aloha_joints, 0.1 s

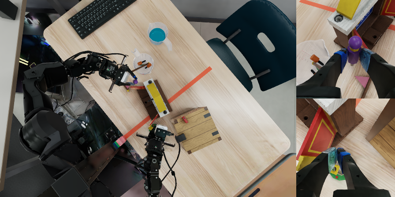R joints 11 40 -63 95 43 -16 -18, 250 -50 80, 54 44 -72, 56 -82 -8, 0. L joints -13 -54 41 71 -14 -40 -19, 290 164 121, 42 -72 -55, -89 -44 -12, 19. Camera 251 21 1074, 4 5 -100, 78 -62 0
[-0.224, -0.941, 0.712, 1.247, -0.246, -0.693, -0.335, 0.21, 0.198, 0.701, -1.093, 1.649, 0.742, -0.273, -0.314, 0.00]

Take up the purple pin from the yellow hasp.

[-0.318, -0.934, 0.811, 1.193, -0.235, -0.699, -0.369, 0.00, 0.198, 0.701, -1.093, 1.649, 0.742, -0.273, -0.314, 0.00]
